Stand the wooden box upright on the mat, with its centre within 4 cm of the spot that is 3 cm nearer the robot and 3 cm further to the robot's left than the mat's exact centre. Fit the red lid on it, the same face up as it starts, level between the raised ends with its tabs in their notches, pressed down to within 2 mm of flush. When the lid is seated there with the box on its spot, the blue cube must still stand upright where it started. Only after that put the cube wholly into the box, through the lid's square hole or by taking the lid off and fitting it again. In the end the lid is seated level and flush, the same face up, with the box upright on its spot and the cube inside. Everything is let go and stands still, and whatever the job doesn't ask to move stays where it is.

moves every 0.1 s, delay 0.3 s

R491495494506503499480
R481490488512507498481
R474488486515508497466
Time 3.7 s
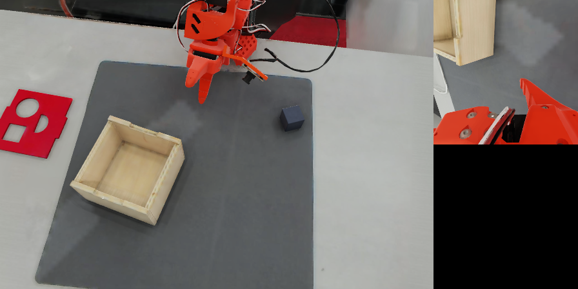C565 R491620320484583446520556580115

R471488485516509496476
R473489487513508496464
R477492491511506496475
R481493494509505496486
R487496497505504498500
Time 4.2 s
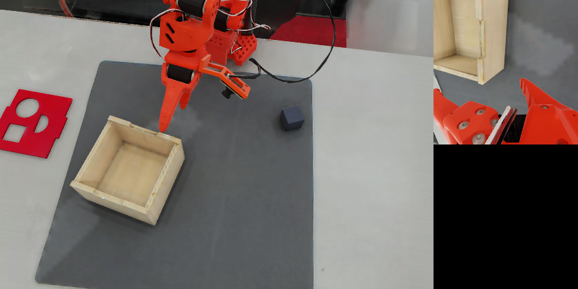C565 R483615313485593465527538589074

R489497498504503498478
R488496498505503498478
R487495498504504498485
R489497499503504498500
R490497499503503498500
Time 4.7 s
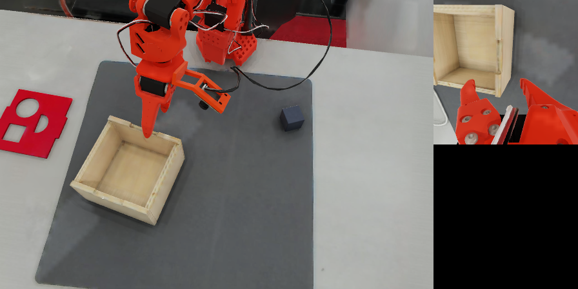C565 R477613310489597478531525592042

R490497500503503498500
R489497499503503498500
R490498500503503498500
R493499501501503499500
R495500502500503500500
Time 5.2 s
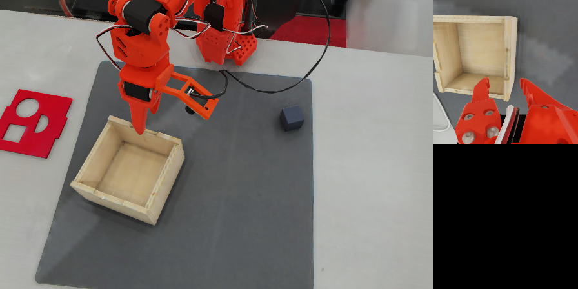C565 R474611308491598484533518593033

R495500502
R496500503
R496500503
R497500501
R498500501
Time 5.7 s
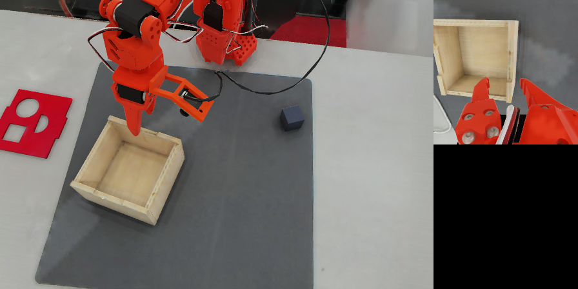C565 R473610308492599486533516593033

hold
hold
hold
hold
R502509498500499500500
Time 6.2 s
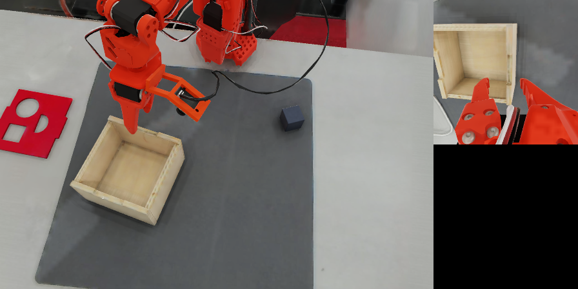C565 R472610308492599486535516592033

R503519496500498500500
R504523498
R504521499
R504517499
R504514499
R502508495501498499480
R502503491501497499480
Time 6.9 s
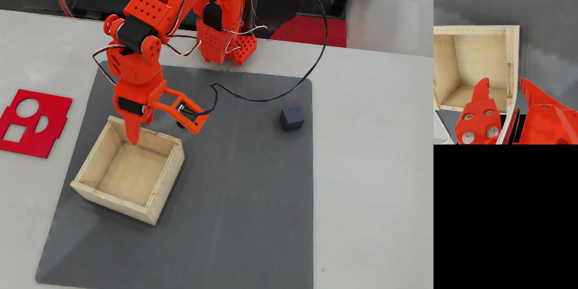C565 R471618308491598484535518592033

R502501493500497500473
R503500497500498500483
R504501498500498500492
R504501498500498500492
R504500498500498500492
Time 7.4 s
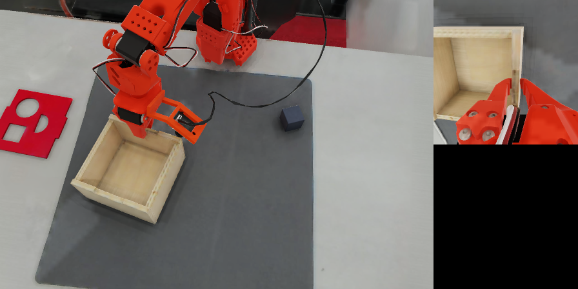C565 R470621306491599485535517592009

R504493497
R503487498
R502484498
R501481496
R500485494497499502492
R500490494496499502492
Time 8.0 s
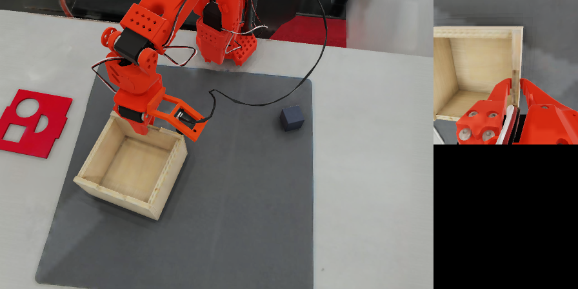C565 R471620308494599489536512593009

R501493495497498502492
R501494495497498502492
R501494495497499502492
R501494495497499502492
R501495496497499502492
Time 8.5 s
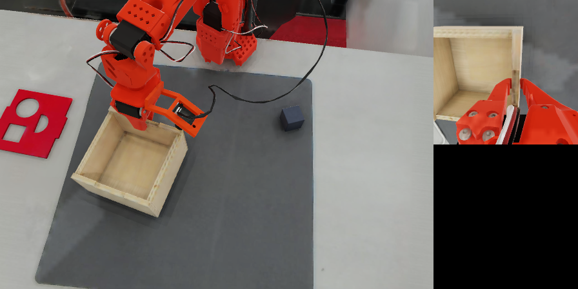C565 R471617308495599490536511593009

R501496497
R501498498
hold
hold
hold
